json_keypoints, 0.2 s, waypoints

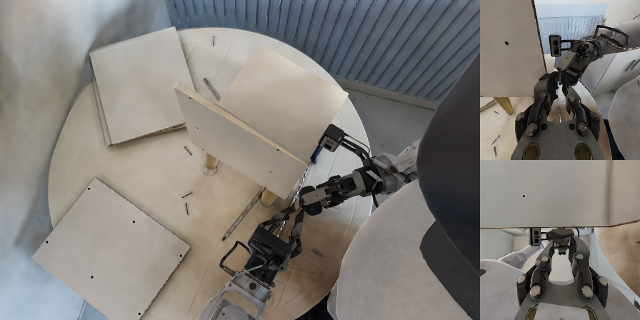R 209 -18 240, 50 87 0, 0 0 -100, 28. L 208 9 240, 18 -98 -1, -98 -18 0, 7. Camera 216 163 1075, 17 -18 -97, -74 -67 0
{"right": {"points": [149.8, -122.4, 240.2, 209.4, -18.3, 264.4, 209.5, -18.2, 216.3]}, "left": {"points": [186.7, 127.1, 241.2, 194.4, 6.6, 240.2, 221.4, 11.4, 240.2]}}

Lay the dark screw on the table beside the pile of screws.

{"right": {"points": [150.2, -122.4, 240.1, 209.8, -18.3, 262.1, 209.9, -18.3, 217.9]}, "left": {"points": [186.5, 127.0, 240.9, 197.8, 7.1, 240.3, 217.5, 10.6, 240.3]}}
